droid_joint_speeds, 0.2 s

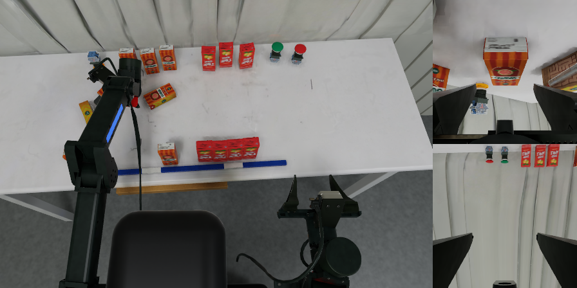R joints -12 12 3 4 -12 -1, 253 -269 261, 100 -1 -8, 1 100 0, 79. L joints -5 167 147 -43 -37 -48, 631 291 54, 43 56 -71, -79 61 0, 81. Camera 61 -48 927, 39 -1 -92, -2 -100 0

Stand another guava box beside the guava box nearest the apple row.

[0.00, 0.00, 0.00, 0.00, 0.00, 0.00, 0.05, 0.00, 0.10, -0.05, 0.16, 0.00, 0.00, 0.02]
